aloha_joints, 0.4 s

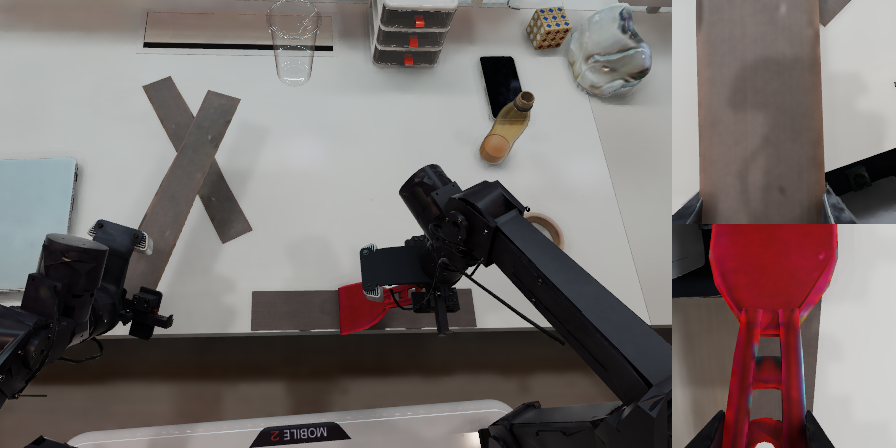R joints 25 84 67 -71 -4 -63, 222 -184 112, -3 8 -100, 100 -3 -3, 36. L joints -21 54 44 -48 0 -1, 233 216 132, 45 -17 -87, -35 -94 0, 57. Camera -3 10 859, 41 -10 -91, -8 -99 7
[-0.366, 0.951, 0.776, -0.844, -0.007, -0.015, 0.66, 0.434, 1.470, 1.165, -1.234, -0.073, -1.095, 0.42]

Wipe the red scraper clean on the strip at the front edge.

[-0.366, 0.951, 0.776, -0.844, -0.007, -0.015, 0.51, 0.264, 1.426, 1.056, -1.177, -0.077, -1.272, 0.23]
